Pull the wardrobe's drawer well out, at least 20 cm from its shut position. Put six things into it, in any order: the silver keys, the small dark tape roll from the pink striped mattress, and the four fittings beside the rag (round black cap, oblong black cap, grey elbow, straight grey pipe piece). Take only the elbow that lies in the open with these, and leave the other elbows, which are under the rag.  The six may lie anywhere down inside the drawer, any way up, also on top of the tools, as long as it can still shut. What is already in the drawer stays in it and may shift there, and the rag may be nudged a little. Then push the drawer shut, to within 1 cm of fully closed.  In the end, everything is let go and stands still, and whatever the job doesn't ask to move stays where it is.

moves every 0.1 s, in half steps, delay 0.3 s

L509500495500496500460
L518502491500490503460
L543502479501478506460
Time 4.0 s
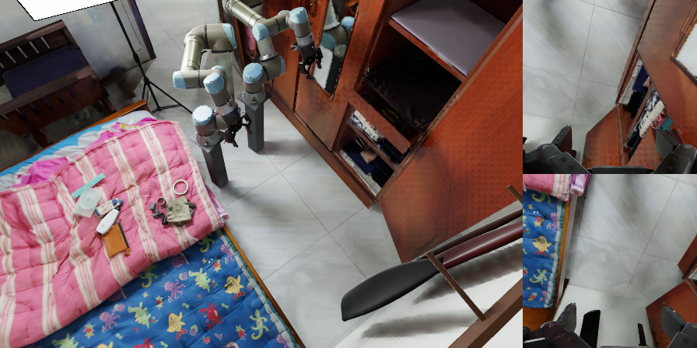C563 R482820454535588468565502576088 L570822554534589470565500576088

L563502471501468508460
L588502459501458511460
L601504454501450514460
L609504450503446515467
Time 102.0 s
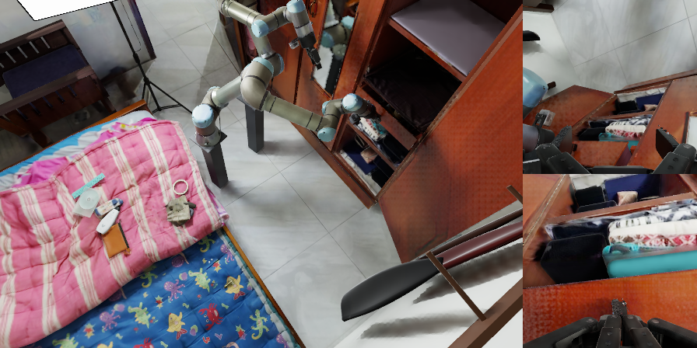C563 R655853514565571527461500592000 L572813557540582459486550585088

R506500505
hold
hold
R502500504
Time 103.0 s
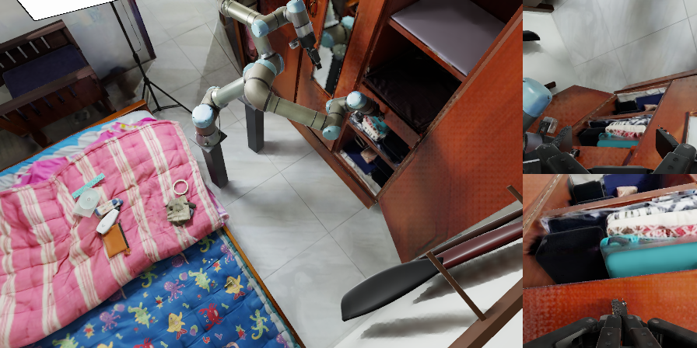C563 R659853516565571527461500592000 L572813557540582459486550585088

R505500504
R505500504
R505500504
R503500505
R502500504
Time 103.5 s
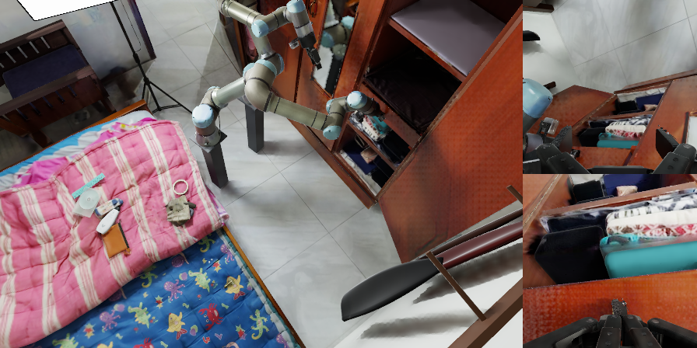C563 R659853517565571527461500592000 L572813557540582459486550585088

R502500504
R505500504
R505500504
R503498505
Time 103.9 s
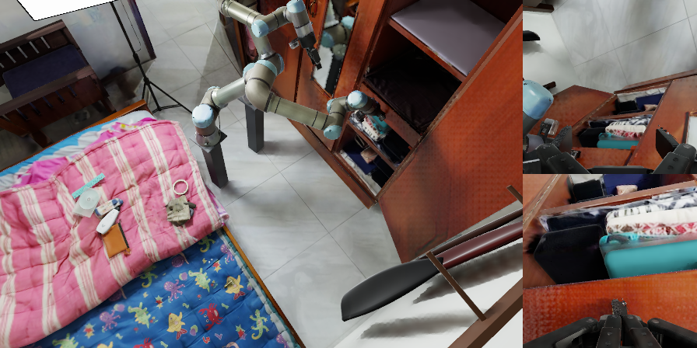C563 R660853517565571527461500592000 L572813557540582459486550585088

R500500500
R500500500
R494504501
hold
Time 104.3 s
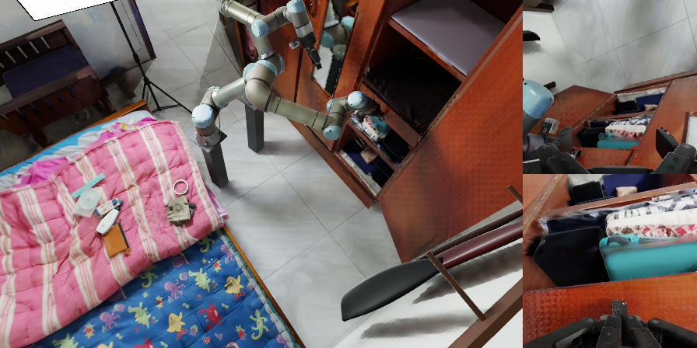C563 R660854517565571527462500592000 L572813557540582459486550585088

R488492493
R481490489
R454480480500500500540
R435472475500500500540
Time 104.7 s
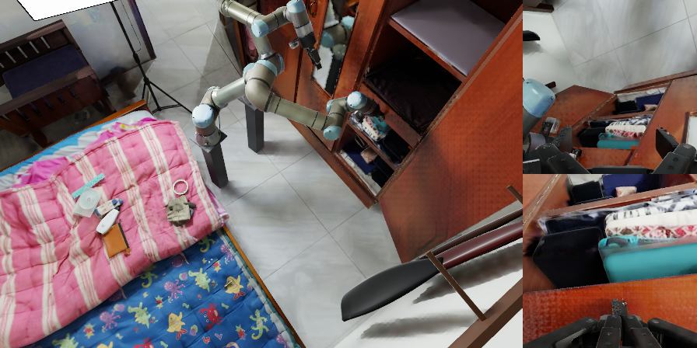C563 R659855517565571527461500592000 L572813557540582459486550585088

R407458468500500500540
R394452465500500500540
R397452467500500500540
R412458471498500499540
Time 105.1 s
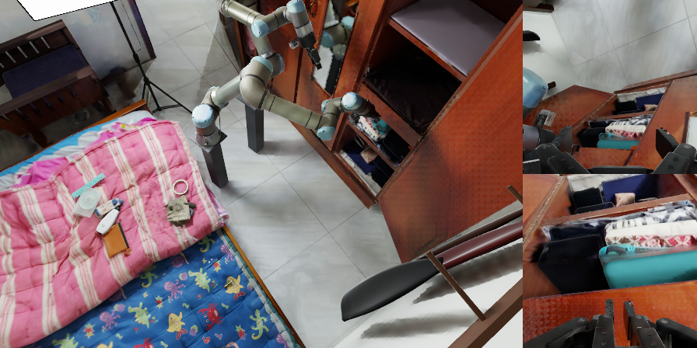C563 R649852513564571527461499592026 L572813557540582459486550585088

R440472482498500499537
R459480487500500500525
R482488493500500500513
R491492495
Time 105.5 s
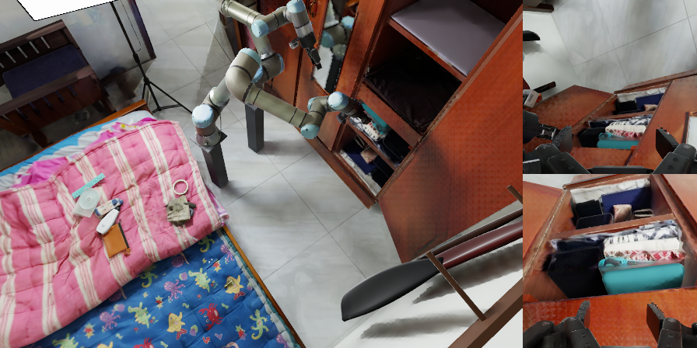C563 R632844508564572527461500592074 L572813557540582459486550585088

R498496499
hold
hold
hold
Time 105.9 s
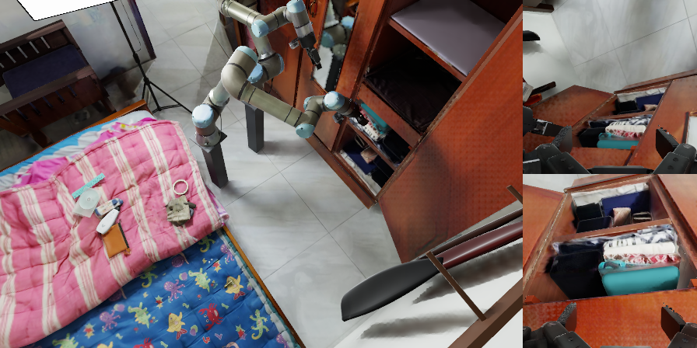C563 R630843507564572527461500592087 L572813557540582459486550585088

hold
hold
hold
hold
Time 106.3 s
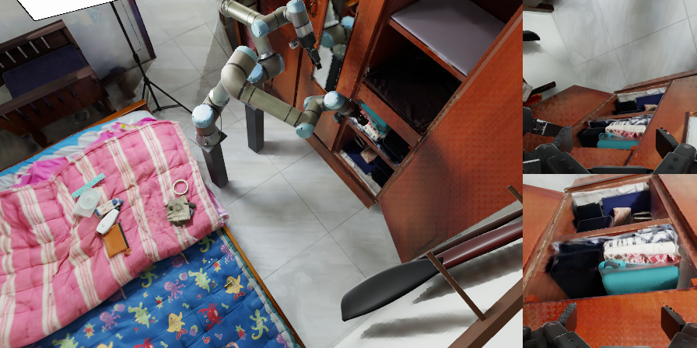C563 R630843507564572527461500592087 L572813557540582459486550585088

hold
hold
hold
hold
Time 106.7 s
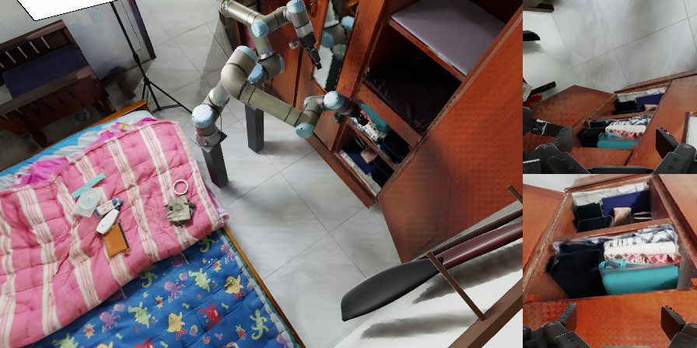C563 R630843507564572527461500592087 L572813557540582459486550585088

hold
hold
hold
hold
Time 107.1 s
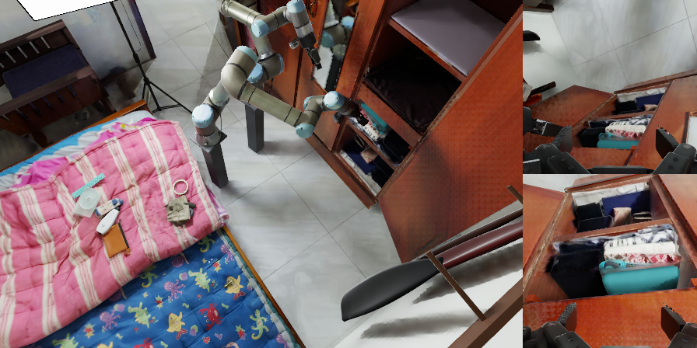C563 R630843507564572527461500592087 L572813557540582459486550585088

done
